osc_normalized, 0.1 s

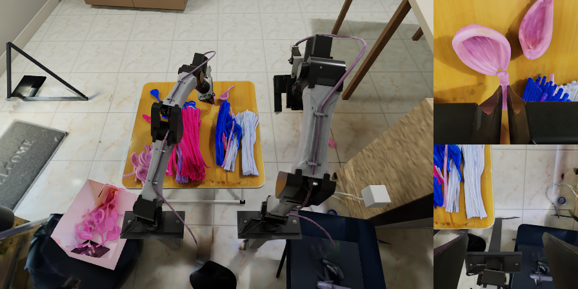R 273 -254 325, 49 0 -87, 1 -100 1, 87. L 543 3 45, 34 -35 -87, -3 -93 36, 5. Camera -187 -39 914, 50 2 -87, 0 -100 -2

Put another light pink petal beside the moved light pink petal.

[0.000, 0.000, 0.000, 0.000, 0.000, 0.000, -1.00, 0.001, 0.000, 0.004, 0.000, 0.000, 0.000, 0.98]
